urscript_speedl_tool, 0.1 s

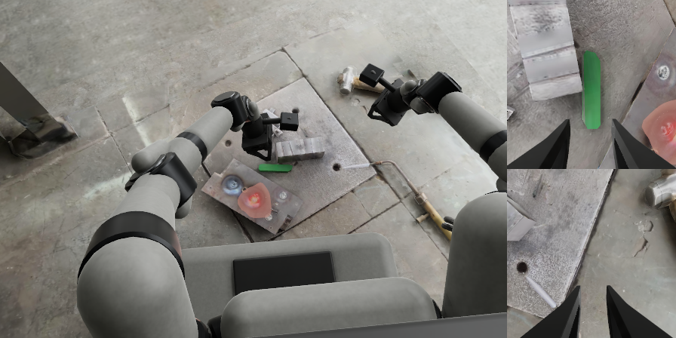R 308 850 508, -30 93 24, 61 -1 79, 21. L 36 913 424, 36 90 -26, -4 -27 -96, 34. Camera 985, 0 92 38, 100 0 0

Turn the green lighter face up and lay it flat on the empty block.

speedl(in_tool([-0.003, 0.002, -0.002, 0.00, 0.00, 0.00]), a=5) # right
rq_move(192) # right
speedl(in_tool([0.001, 0.007, 0.061, 0.00, 0.00, 0.00]), a=5) # left
rq_move(154) # left
